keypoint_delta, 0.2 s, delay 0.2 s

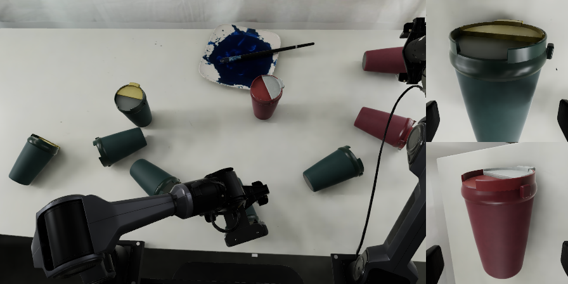R 471 730 547, 10 87 49, -7 49 -87, 99. L -6 753 146, 7 100 7, -96 9 -28, 99. Camera 843, -8 92 39, 100 8 0

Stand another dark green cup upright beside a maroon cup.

R500500500500498504499502496 L503547504495501500504500502
